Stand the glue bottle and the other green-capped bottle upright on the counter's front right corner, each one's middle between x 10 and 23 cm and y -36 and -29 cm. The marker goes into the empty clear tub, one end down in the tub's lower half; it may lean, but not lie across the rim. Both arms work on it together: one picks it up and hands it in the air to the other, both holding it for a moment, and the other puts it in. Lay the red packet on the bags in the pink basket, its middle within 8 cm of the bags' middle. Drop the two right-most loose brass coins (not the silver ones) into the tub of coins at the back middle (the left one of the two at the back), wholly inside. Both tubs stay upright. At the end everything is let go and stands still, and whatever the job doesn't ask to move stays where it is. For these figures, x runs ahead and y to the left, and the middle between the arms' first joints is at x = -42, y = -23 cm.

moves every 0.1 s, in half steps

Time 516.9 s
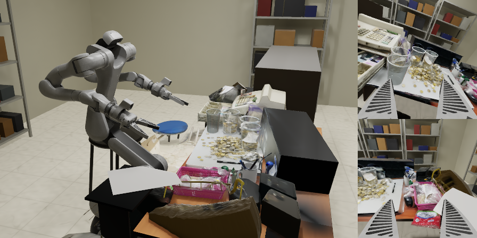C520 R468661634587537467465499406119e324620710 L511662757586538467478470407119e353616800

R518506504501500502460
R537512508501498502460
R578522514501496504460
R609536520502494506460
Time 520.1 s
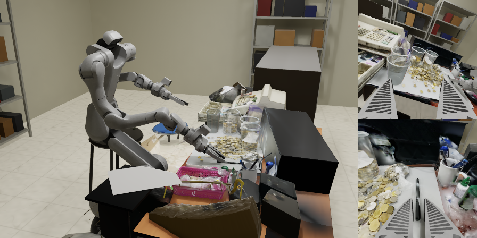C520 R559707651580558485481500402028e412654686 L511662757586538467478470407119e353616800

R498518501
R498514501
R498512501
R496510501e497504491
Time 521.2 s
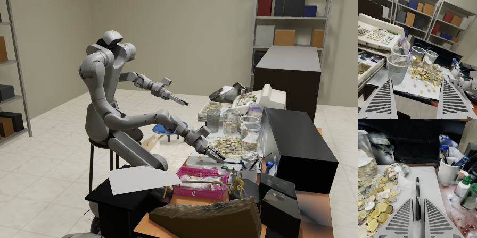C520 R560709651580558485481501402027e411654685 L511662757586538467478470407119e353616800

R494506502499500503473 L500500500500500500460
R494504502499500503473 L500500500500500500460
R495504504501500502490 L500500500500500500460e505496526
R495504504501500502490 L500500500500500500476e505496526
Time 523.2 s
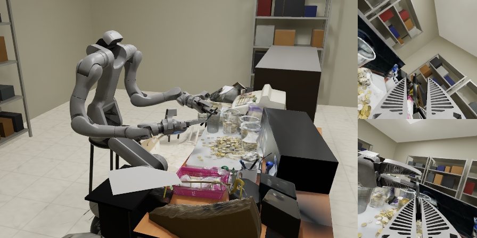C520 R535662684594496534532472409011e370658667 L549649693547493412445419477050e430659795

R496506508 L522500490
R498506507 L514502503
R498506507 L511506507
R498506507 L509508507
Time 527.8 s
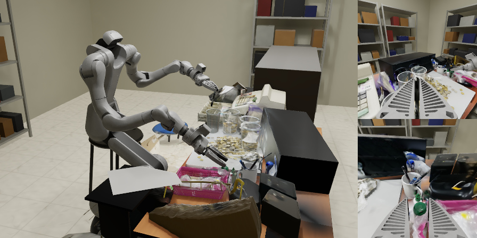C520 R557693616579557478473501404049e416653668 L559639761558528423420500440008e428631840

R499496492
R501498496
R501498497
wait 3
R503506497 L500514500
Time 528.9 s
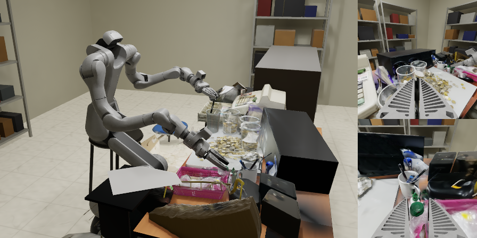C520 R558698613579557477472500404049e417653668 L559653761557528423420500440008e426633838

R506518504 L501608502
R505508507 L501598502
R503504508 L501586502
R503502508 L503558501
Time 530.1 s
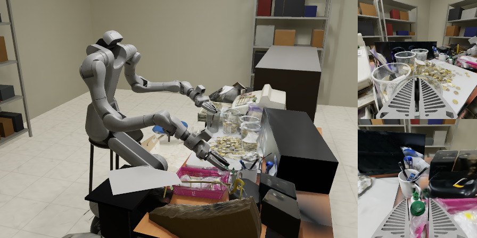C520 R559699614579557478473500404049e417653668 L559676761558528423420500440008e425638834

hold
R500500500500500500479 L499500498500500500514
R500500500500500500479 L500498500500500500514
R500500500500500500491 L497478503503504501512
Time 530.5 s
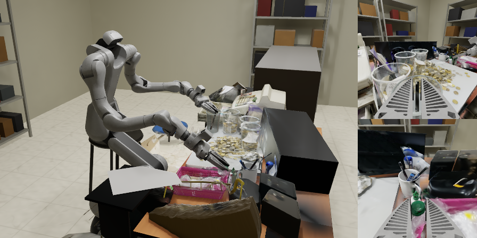C520 R559699614579557478473500404036e417653668 L559675761557528423420500440019e426638834

R500500500500500500492 L495460504505508502500
R498484501500500500493 L485432476513518506500
R497468503 L472414446519528510500
R493430509500498500490 L465446404521530511500
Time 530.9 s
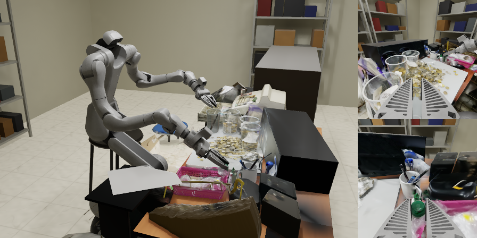C520 R558695615579557478473500404036e417653668 L555664754544539419412501452020e433630839

R488402515 L462490373521526510500
R474424552 L466504372518522508500
R461462586500498500490 L473498384515520505500
R452502613 L484492421510514503500
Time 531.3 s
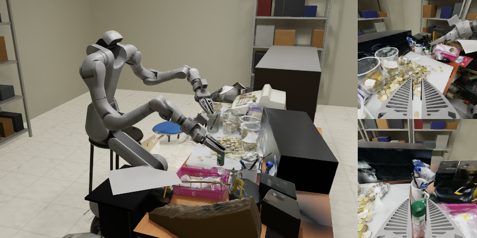C520 R554682627580556479475500403036e414654674 L548667729529551419406500467020e448625838

R447516611 L493488451507510502500
R449526606503498501490 L498492477
R454528596 L500490494
R470534551 L497496499
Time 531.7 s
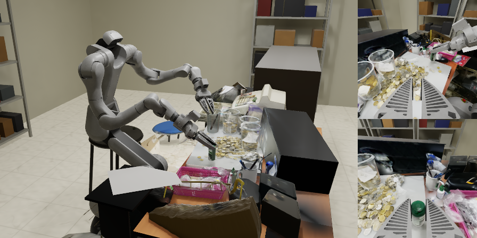C520 R545686647580557481476500403036e404657685 L548666725526553420405501470020e453624837

R487540517 L495498498
R495534498 L495498498
R495526498 L495498498
R497512497
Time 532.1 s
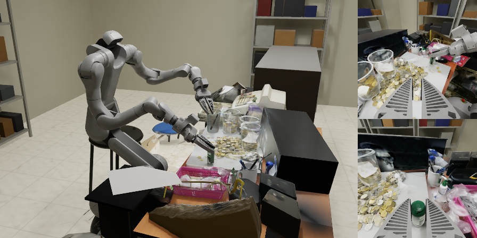C520 R545691649580557481476501403036e401657687 L547665725526553419405500470020e453624837

R497506497
R497502497
R497502497
R497502497
hold
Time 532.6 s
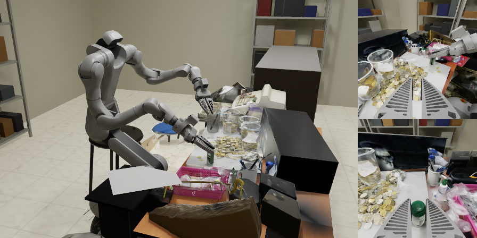C520 R544692648580557481476500403036e400657687 L547665725526553419405500470020e453624837

hold
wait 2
R499498498500500500517 L497506486500498500506
R499498498500500500517 L493512470500498500506
R497484499499500498512 L484528433503498501500
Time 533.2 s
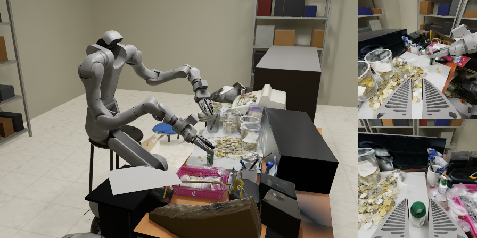C520 R544691648580556480476500403050e400657687 L545668720526554420405500469025e454626835

R494470500 L481536407505496502500
R506458476498506494500 L479536390506494500500
R525448452497512491500 L484536385506492500500
R552466421497520491500 L480536380504494501500
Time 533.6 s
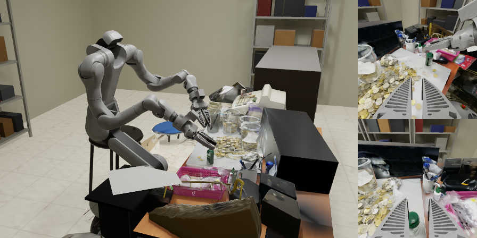C520 R547683641581553474470499405051e404656687 L539679698528559424406499465025e460635823

R571496404500526494500 L482532379504494499500
R577512402501526496500 L483532378504494499500
R580514405501526496500 L482534379504494501500
R567528420504520505500 L484544385505492502500
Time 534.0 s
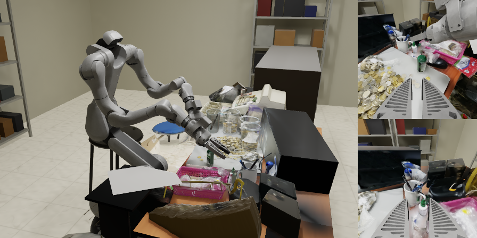C520 R560687621576551459453500412051e419651686 L534689675530563428408500461025e465643804

R555538440509514512500e586458462 L484554387505492502500
R539528460507510508500e559470464 L487564411503494503500
R524514468504506505500 L490568431503496501500
R512506485 L499552458
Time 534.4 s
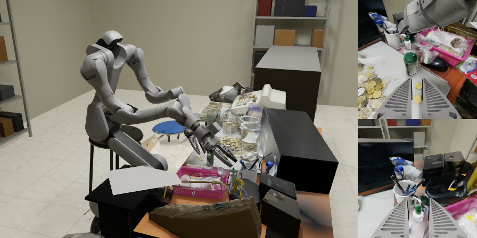C520 R567693613570557457448500415051e430645681 L531702659532566431409499458025e465648789

R505500496 L501532472502498499500
L507512489
L504500492
L508496497
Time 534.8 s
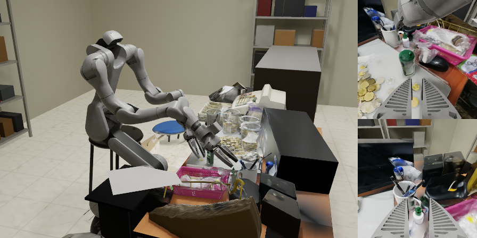C520 R567693613570557457448500415051e431644681 L530705656532566432410499457025e464649786

L506498498
L506498500
L506500500
hold
hold
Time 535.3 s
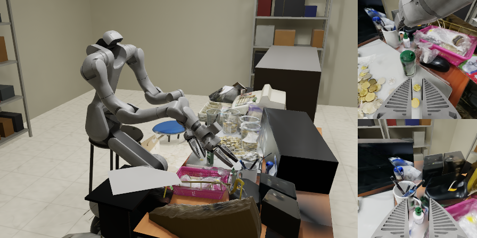C520 R567693613570557457448500415051e431644680 L531705657533566432410500457025e464648786

hold
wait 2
R500506500500500500479 L498504501
R499512498500500500479 L498508501
R503522497499500498492 L499514503
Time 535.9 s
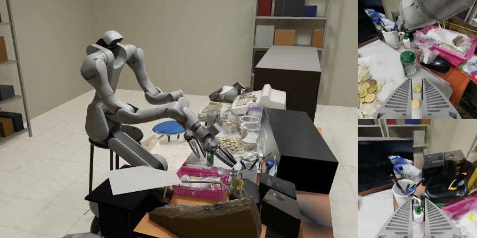C520 R567695613570558457447500415028e431644680 L531706656533566432410500457025e464649786

R505534496 L498518505
R503538497 L498518505
R504534499 L498516505
R504524499e496504484 L497514503
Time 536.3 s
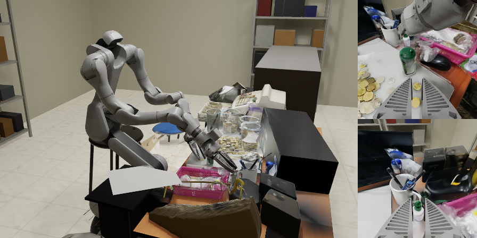C520 R568702613570558457447501415029e431645679 L531708656533566432410500457025e464649786

R504514499e496506482 L497512503
R502502495 L499508503
R504496499 L499506503
R505494502 L499504503
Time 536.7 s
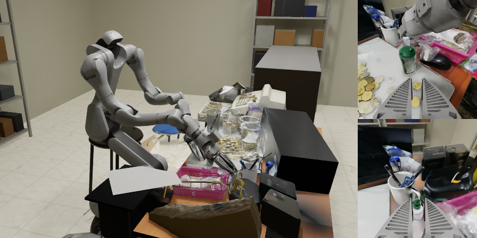C520 R567704612570558457447500415029e430646678 L531709656533566432410500457025e464649786

R505494502 L499504504
R505494502 L499504504
R505496502 L499504503
R503496503 L499504503
L499504503
L499504503
L499504503
L499504503
L499504503
L499504503
L499504503
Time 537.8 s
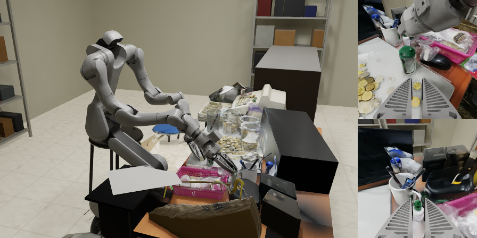C520 R568703612570557457448500415029e430646678 L531709656533566432410500457025e464649787

L499504503
R500502500500500500477 L498504505500500500482
R500502500500500500477 L495504510500500500482
R500502500500500500490 L497504510500498500494
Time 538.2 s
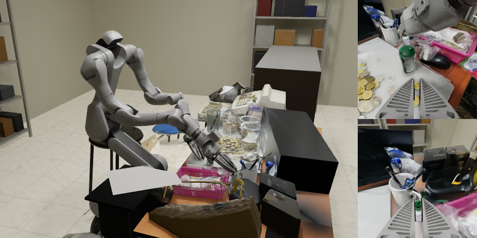C520 R568703612570557457447500415016e430646678 L531709657533565432410500457013e463649787

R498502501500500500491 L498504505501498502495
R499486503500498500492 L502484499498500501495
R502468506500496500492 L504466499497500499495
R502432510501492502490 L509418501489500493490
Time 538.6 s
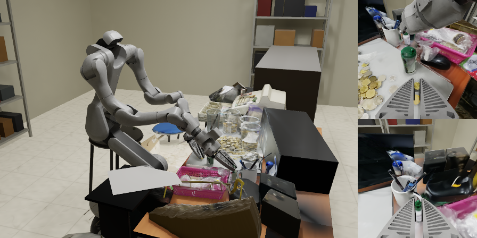C520 R568700613571557458448501414016e430646677 L531707658533565432410500456013e463649788

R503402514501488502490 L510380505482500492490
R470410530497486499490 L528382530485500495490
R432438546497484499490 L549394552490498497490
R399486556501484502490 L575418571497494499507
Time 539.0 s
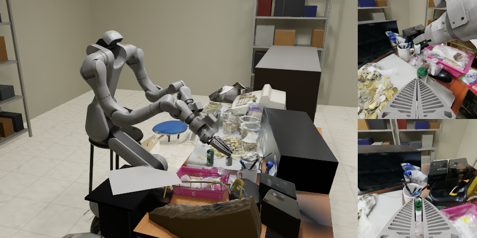C520 R560682620575556466458500409016e423650677 L540684667538557427411500454000e464647796

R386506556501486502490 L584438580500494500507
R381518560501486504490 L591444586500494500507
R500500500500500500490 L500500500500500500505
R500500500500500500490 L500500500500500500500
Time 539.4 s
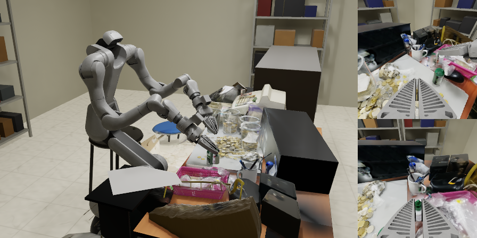C520 R549683627577557470463501407016e411655678 L550679677539559429413500451004e468643800

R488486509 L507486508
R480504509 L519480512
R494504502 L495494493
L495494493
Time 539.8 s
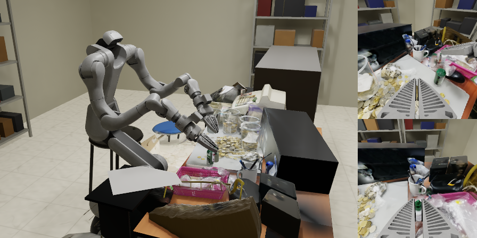C520 R547682628577556470463501407016e410656679 L552678679540558429413500451004e468642801

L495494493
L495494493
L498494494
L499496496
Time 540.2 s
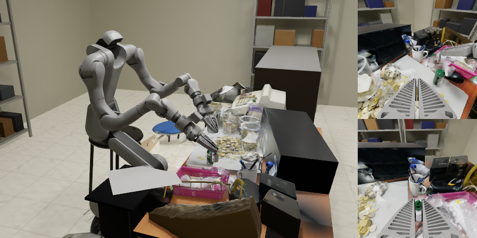C520 R547682628577556471464501407016e410656679 L552677678540558429413500451004e469642801

hold
hold
hold
L490508491503504501523
L483516483504508501523
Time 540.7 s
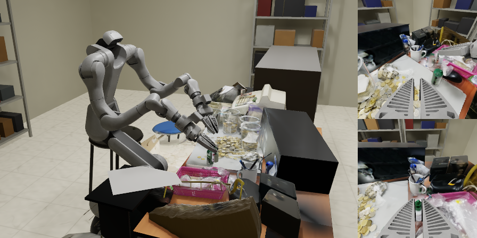C520 R547682628577556471464501407016e410656678 L551678677538558428412500452014e469642801

L466536465510516503512
L452552451515524505500
L453564447518530504500
L460570449520530503500
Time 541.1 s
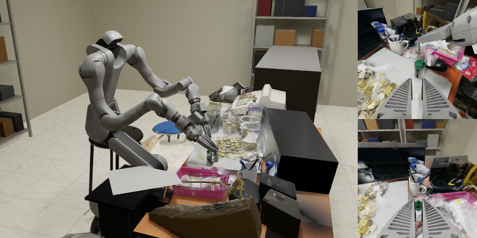C520 R547682628577556471464501407016e410656678 L538690667522567429405499469025e476637796

L476568462518526502500
L488560468515522501500
L499540479510516498500
L505520485506510498500
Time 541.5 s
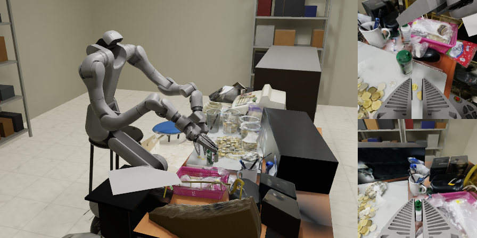C520 R547682628577556471464501407016e410656678 L531704660508575435401498486025e485631788

L509508495
L509500497
L508498499
L506498500
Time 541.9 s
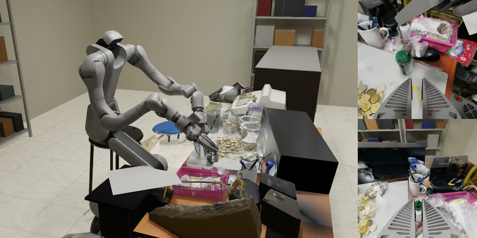C520 R547682628577556471464501407016e410656678 L532705659507576435401498487025e486629786

L506500500
L506500500
hold
hold
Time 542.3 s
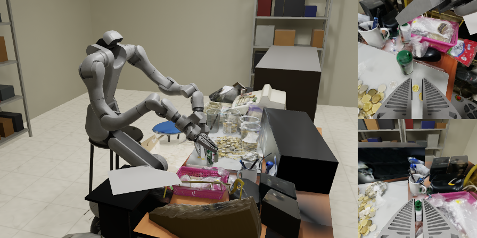C520 R547682628577556471464501407016e410656678 L532705659508576435401499487025e486629786

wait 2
L501504504
L502508506
L503516508
L502522512
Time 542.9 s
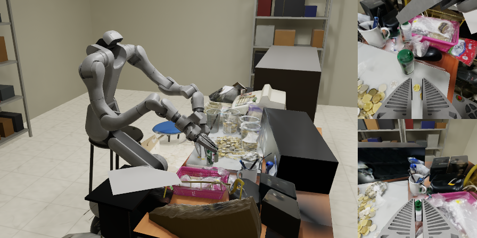C520 R547682628577556471464501407016e410656678 L533706660508575435401499488025e486630786

L502520510
L500518506
L499514504
L499512503
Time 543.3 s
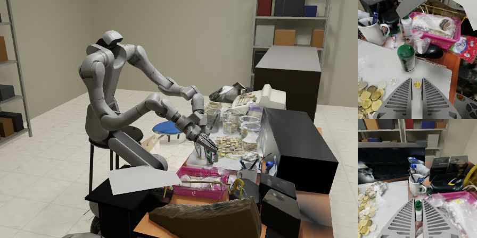C520 R547682628577556471464501407016e410656678 L533709661508576435401499487025e485630787

L498508501
L498506501
L499504503
L497504503
L497504503
L497504503
L499504503
L499504503
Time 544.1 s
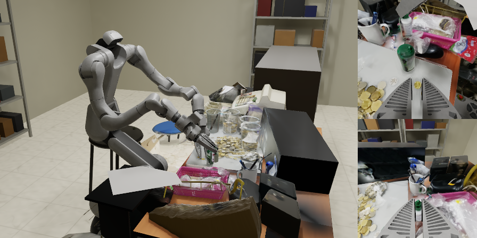C520 R547682628577556471464501407016e410656678 L533709661508575435401500488025e485630787

L497504503500498500482
L497506503500498500482
L497504503501500502494
L499504503501500502495
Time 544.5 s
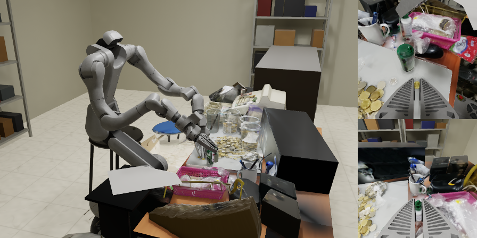C520 R547682628577556471464501407016e410656678 L533709661508575435401499487013e485631787

L499504503500500500495
L499504503
L499504503
L499504503
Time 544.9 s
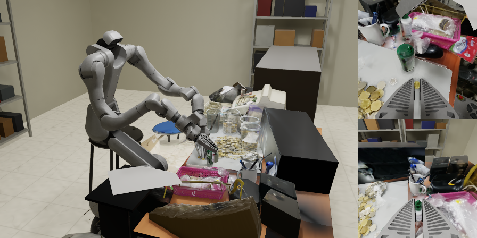C520 R547682628577556471464501407016e409656679 L533709661508575434401500488013e485631787

R488504507 L499486503
R475506513500498500490 L499468504496498499490
R448514534500492500490 L506424506487498500490
R427520552500488500490 L504398511483500500490
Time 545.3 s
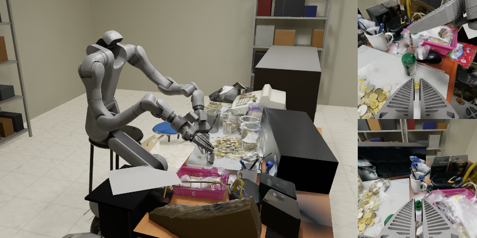C520 R542682630578556472466501406016e404657679 L534701661509572432401500487013e485631790

R431532580501488502490 L528394535487496498490
R445536601501488502490 L546402556489490500490
R461534593500490500490 L570426575493484498490
R470534575498492501490 L580450586497484499490
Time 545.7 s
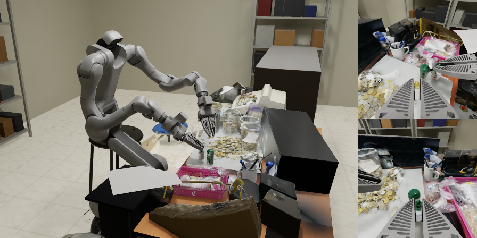C520 R530690651580557480475501403016e387659684 L546679673516566426402500479013e484627801

R485534540 L584462591498482501490
R495534510 L590460591498482501490
R499528498 L588462589498482501490
R501520502 L592456590498482501490
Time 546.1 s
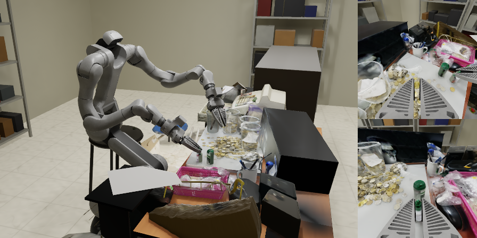C520 R528695653580557481476501403016e382659685 L563672689525565428405500468013e484623808

R501510502 L592456588498482501490
R501504504e495502491 L594452589497482499490
R501504504e497502491 L593452587497482499490
R501504502 L595452587497482499490
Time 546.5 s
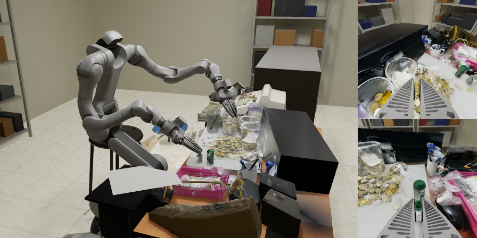C520 R528696653580556480476501403016e381659684 L584663709535564431411499455013e486616813

R501504504 L602482580495480498490
R501504504 L609510577497478497490
R501504504 L591548556497480499490
R501504504 L572560533497484497490
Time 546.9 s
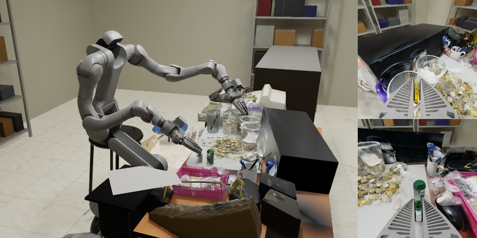C520 R528696653580556480476501403016e381660684 L603668723545562436418500442013e488613811

R501504504 L544552516497490499490
R501504502 L526536508498494501490
R501504502 L513514502
R501504504 L506500500
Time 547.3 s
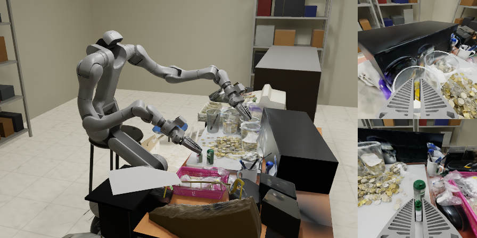C520 R528696653580556480476501403016e381660683 L607675725547562437420499439013e489615808

R501504504 L504496499
R501504502 L504496499
R501504502
R501504504
R501504504
R501504502
R501504502
R501504504500500500540 L500500500499500498515
R499502504500500500540 L498498501500500500515
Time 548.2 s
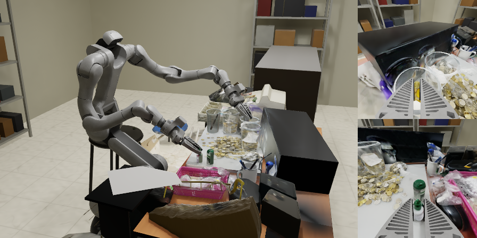C520 R528696653580557480476501403038e381660683 L608674724548561437421499439019e489614809

R497482503499500496533 L489484498503504501512
R494460502498500494510 L479468495503506501500
R471446489485496495500 L451444484506514500500
R446442479471494498500 L423430470510522503500
